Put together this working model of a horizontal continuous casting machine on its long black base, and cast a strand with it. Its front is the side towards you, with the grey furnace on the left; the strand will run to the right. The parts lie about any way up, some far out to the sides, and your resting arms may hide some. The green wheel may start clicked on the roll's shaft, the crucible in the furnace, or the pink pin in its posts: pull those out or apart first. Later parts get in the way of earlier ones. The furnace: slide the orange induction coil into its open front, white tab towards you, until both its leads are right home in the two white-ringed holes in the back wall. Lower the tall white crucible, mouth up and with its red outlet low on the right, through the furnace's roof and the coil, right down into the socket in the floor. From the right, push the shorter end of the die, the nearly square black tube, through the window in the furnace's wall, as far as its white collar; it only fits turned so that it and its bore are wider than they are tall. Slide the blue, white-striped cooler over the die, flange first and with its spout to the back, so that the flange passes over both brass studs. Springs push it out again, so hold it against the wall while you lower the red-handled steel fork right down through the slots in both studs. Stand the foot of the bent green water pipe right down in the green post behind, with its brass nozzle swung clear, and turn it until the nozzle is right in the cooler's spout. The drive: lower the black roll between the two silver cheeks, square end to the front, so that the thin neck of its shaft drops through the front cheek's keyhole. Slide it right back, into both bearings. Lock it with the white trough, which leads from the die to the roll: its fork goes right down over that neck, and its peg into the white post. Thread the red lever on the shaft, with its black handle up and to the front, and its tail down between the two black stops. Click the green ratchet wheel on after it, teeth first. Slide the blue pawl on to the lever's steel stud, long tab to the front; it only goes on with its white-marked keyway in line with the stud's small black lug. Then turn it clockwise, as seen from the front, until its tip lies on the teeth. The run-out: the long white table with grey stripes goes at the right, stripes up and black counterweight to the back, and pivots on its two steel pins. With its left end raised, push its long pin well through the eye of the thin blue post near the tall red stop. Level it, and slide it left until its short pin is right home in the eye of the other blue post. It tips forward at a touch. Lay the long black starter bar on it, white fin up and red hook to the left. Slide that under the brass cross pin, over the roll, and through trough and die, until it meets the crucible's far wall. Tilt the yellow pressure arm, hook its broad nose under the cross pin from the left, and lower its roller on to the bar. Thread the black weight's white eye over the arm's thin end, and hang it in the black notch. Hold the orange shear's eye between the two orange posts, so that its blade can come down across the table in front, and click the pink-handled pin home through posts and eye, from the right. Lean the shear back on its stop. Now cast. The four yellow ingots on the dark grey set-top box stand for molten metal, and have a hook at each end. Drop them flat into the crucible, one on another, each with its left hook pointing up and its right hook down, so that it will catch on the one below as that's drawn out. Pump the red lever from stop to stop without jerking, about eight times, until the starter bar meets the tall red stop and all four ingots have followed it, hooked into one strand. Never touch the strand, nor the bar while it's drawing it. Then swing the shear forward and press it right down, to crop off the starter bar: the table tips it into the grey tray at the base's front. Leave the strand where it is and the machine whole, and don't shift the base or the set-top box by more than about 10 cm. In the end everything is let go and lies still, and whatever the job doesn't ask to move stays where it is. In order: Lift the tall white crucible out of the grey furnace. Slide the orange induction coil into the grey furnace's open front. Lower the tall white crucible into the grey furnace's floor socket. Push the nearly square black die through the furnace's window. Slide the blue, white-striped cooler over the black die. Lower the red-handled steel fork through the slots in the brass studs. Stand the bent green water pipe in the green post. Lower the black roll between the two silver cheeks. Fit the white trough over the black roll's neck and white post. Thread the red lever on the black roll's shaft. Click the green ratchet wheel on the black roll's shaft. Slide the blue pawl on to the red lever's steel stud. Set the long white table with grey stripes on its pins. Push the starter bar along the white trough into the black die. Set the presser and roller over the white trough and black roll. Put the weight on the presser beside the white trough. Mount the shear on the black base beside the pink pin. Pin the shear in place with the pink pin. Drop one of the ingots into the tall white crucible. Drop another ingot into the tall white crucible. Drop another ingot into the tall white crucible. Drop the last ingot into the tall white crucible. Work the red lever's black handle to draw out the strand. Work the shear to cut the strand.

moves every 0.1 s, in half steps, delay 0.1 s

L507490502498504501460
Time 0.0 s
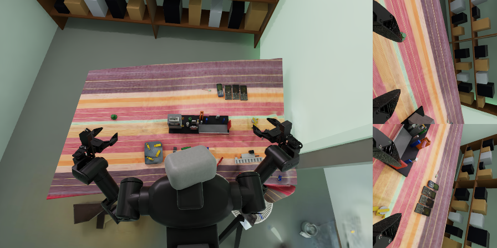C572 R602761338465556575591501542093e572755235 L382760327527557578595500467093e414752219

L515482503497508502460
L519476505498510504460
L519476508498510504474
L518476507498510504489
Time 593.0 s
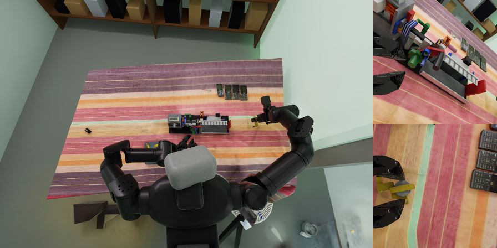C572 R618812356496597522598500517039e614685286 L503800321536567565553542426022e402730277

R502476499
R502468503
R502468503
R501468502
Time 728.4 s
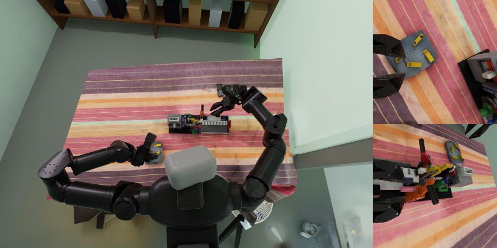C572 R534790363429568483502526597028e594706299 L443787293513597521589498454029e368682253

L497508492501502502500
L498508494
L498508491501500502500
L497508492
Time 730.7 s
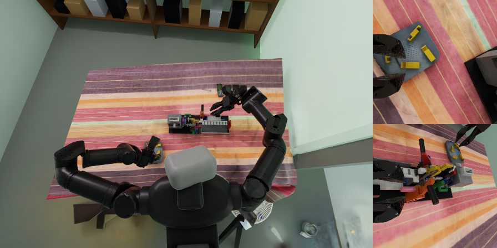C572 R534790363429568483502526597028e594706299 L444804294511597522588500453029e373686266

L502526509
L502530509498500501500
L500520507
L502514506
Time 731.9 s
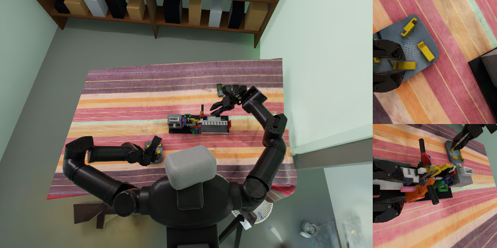C572 R534790363429568483502526597028e594706299 L445812296510597521588501452016e377690273

L500500503502500499485
L500488503
L498476501
L500476503
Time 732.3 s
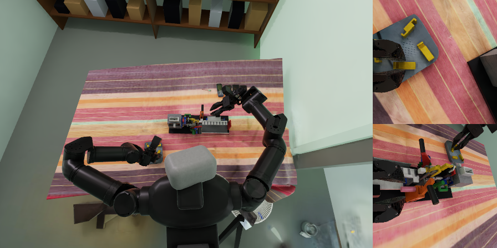C572 R534790363429568483502526597028e594706299 L445811296511597522588501452016e377689272

L500476503
L498472501
L500468503
L501468504
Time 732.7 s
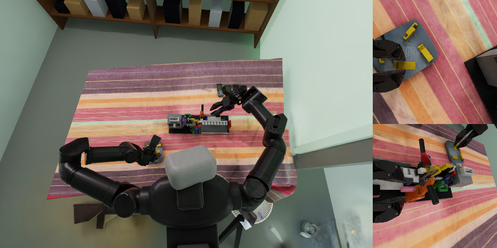C572 R534790363429568483502526597028e594706299 L444806296511597522588501452016e375687269

L501480504
L501480504
L500474503
L501468504
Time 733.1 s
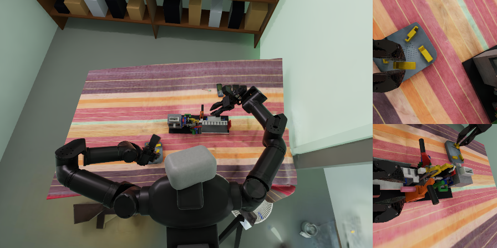C572 R534790363429568483502526597028e594706299 L444802295511597522588501452016e374685267

L500466507
L502466506
L502474506
L501488504
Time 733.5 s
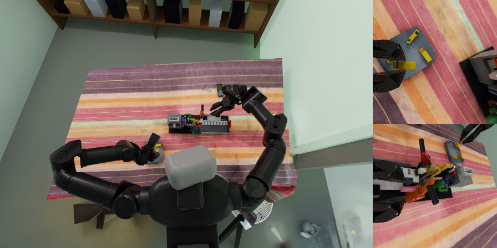C572 R534790363429568483502526597028e594706299 L445796296511597522588501452016e372683264

L500496503
hold
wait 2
R496490498504502502500 L500494510500506500490
R492478493507504502500 L503490518500510500490
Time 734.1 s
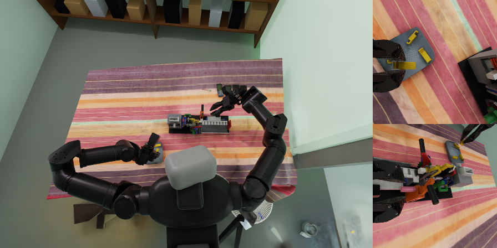C572 R534790362428568484502525597028e595706298 L445795296511597522587501451016e372682264

R493470490510506503500 L502488526501512502490
R491468492511506504500 L501488524501512502490
R491470492510506503500 L501488524500512500490
R492476493507504502500 L501490522500510500490
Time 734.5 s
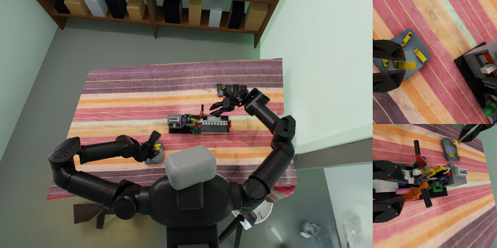C572 R532785361427568491506519598028e603702294 L445792299513597520583501444016e374680267

R490474493508504504500 L500490523501510502490
R490474493510506503500 L501490522501512502490
R491470492511506504500 L503490523503512500490
R490468493511506504500 L503490523502512499490
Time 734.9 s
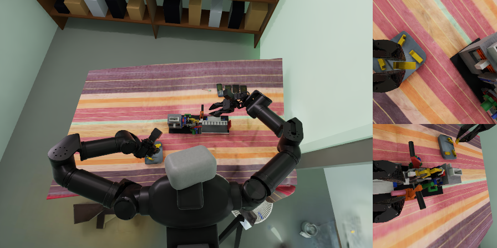C572 R531780360425567498510513599028e609699289 L446791303514597519578501438016e375677269

R491470492510508503500 L503490523500512500490
R488470491510506503500 L502490526501512502490
R487472490511506504500 L504490525503512500490
R486476488511506504500 L504490525503514500490
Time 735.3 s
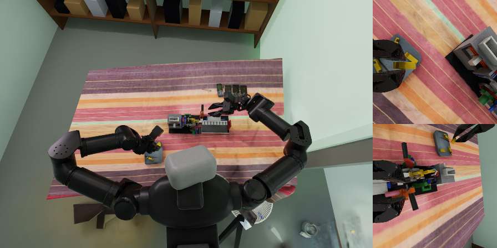C572 R528775359424565507514506599028e614696284 L447789306516597518572500431016e377675272

R486478485511506504500 L507490525501514502490
R485478484511508504500 L508488527501514502490
R485478484510508503500 L506488528500514500490
R489486486506504501500 L503492520500508500490
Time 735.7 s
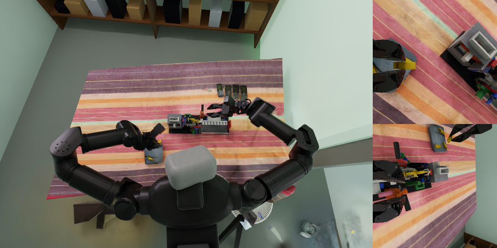C572 R526770356423562517520498598028e618695279 L449787310518597516565500424016e379672275

R486490485507504502500 L503494520503508500490
R482492486510506503500 L507494520501512502490
R477496477511506504500 L511490524501514502490
R478496474511506504500 L511490527503514500490
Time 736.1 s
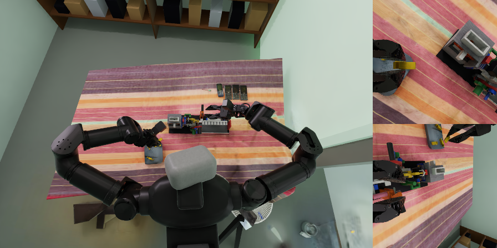C572 R523768354423559524524492597028e620694275 L450785313519597514559500419016e381670277

R479500473508506504500 L509490526502514499490
R484498479505504504500 L506492518500510500490
R484502479507504502500 L507492522501508502490
R483502481508506501500 L509492526501510502490
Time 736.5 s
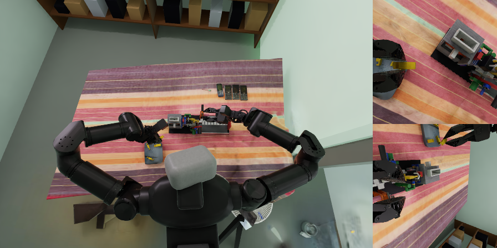C572 R519767351423555531528486595028e622694272 L452784317521597513552500414016e384668280

R477504473507506502500 L513488530501512502490
R478504474508506504500 L512488529500512500490
R477504473508506504500 L512488529502512499490
R481504475507506502500 L509490526501512502490
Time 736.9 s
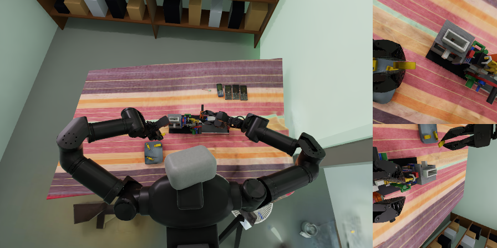C572 R515766347424552539533480592028e623695270 L454782321522597511544500410016e387666284

R482504476507504502500 L512490526501512502490
R481506479507504502500 L515490529503512500490
R481506479508506504500 L515490529502510499490
R479506476508506504500 L516490528500510500490
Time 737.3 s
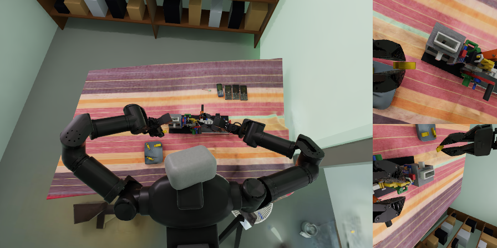C572 R511767344425548545538475589028e623696269 L457780326522597509537501407016e391664286

R481508475507506502500 L516490531500512500490
R479506476507504502500 L517490529502512499490
R484504482504502502500 L510492523503508500490
R486510485505504504500 L512492519501508502490
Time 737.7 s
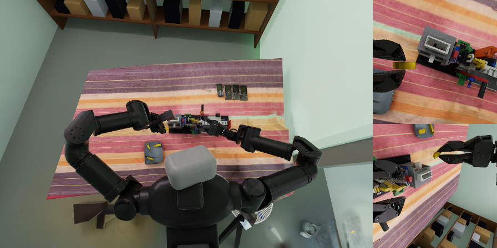C572 R507767341426544551542470586028e622698269 L460778330523597507529500404016e394663289

R488514487508506504500 L515492523500510500490
R487522480507504502500 L519490528502512499490
R487520482507506502500 L517492529502510499490
R488518484507506502500 L518492527500512500490
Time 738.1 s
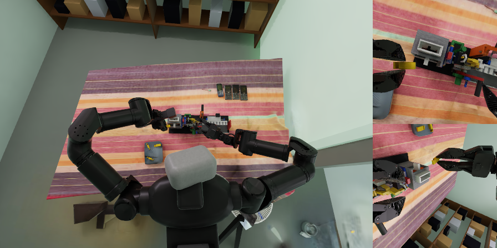C572 R505769339427538556546466582028e621701269 L463777334524597506522500402016e398662291

R485520481507506502500 L518492527501512502490
R490516487504504502500 L515494519501508502490
R492518486504502502500 L513494518500508500490
R494520492507506502500 L514494522500510500490
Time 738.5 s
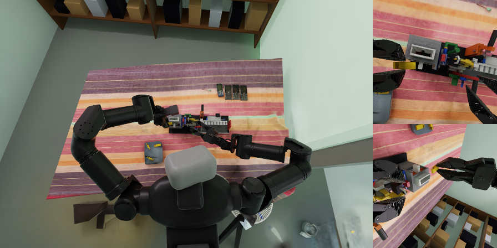C572 R503772337428534561549462579028e619705271 L466775338523597504515501401016e402661294

R492528486507506502500 L518494527502510499490
R490526487507506502500 L518494524502510499490
R493526488507506502500 L516494521500510500490
R493522488505504504500 L515496519500510500490
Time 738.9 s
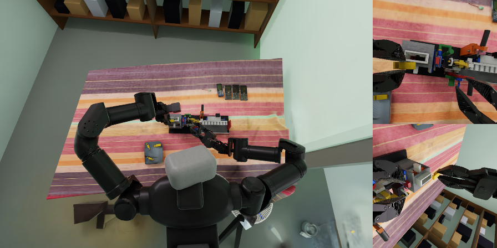C572 R501775336431529566553458574028e617710272 L469774343524597503508501400016e405660296

R494522489504504502500 L513496520500508500490
R497516492 L508498514
R496516491503502500500 L504504509500504500490
R495514494506504501500 L505508506
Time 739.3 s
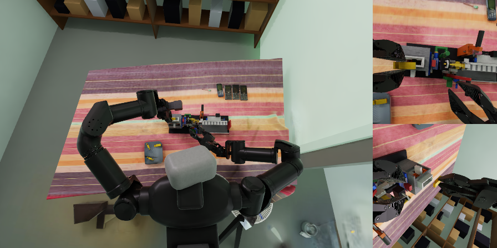C572 R500778334432526569555457571028e615714273 L471773346524597501503501400016e408660297

R496516491 L504510505
R496516491504502502500 L504510505500502500490
R498514494 L504508505
R497516492501502502500 L501508504500502500490
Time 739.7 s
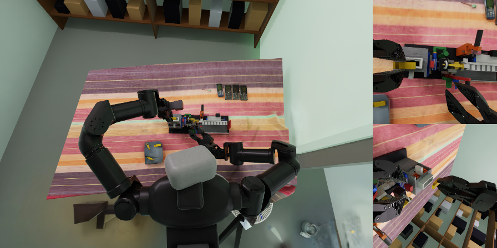C572 R499781334433522571557454568028e613717273 L472774347524597501501501400016e409661298

R499512496503504500500 L501508504
R497512492 L501508504500502500490
R497512492501502502500 L502508503
R498510494504502502500 L502508503498502501490
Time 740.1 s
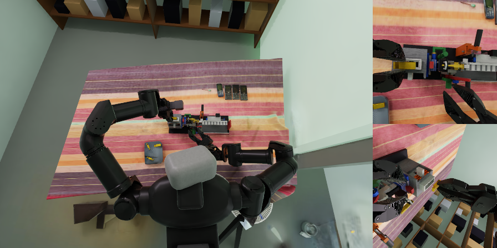C572 R498783333434521573559454566028e611719273 L472775347525597501500501400016e410662299

R498512494 L501508504
R498512494501502502500 L501508504501504502490
R498510494503504500500 L501508504
R497512492 L502508503
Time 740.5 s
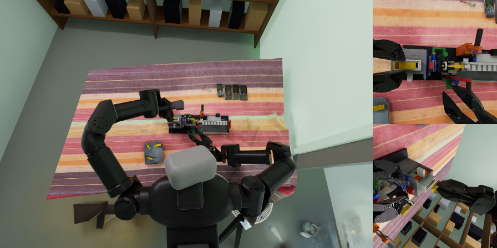C572 R498784333435518574560452564028e609721273 L473776348524597501498501400016e411663299

R497512492503502500500 L502506503e498512504
R499510496 L502506503e497512502
R499508496 L502502503
hold
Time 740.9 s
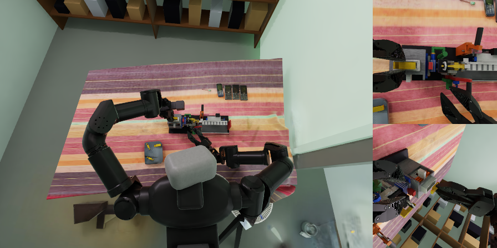C572 R497786332436517575561451562028e608723273 L473777348524597500498501400016e411664300

hold
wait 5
L500504500499502498490
L500508497
L499512498499502498490
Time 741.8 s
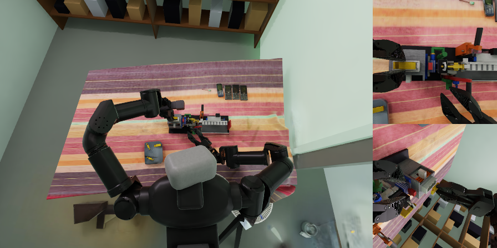C572 R497786332436517575561451562028e608723273 L474778349524597500497501400016e411665300

L499510498
L497508500
L497510500
L497512500
